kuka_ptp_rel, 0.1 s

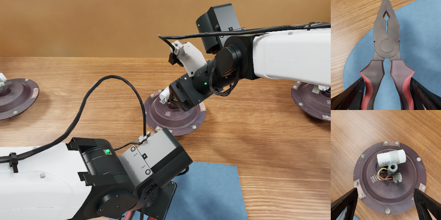R joints 24 101 73 -26 -12 -16, 402 -29 151, 44 43 -79, 70 -72 0, 72. L joints -55 82 39 -27 -13 -31, 191 35 62, 36 -15 -92, -38 -92 0, 56. Camera 1 -1 531, 67 3 -74, 3 -100 -1

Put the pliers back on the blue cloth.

R: PTP_REL {A1 -1.70, A2 -2.82, A3 -1.75, A4 -1.43, A5 -1.10, A6 -1.16}
L: PTP_REL {A1 -1.13, A2 3.89, A3 2.67, A4 -1.53, A5 -0.98, A6 -5.56}
L: GRIP(40.1)
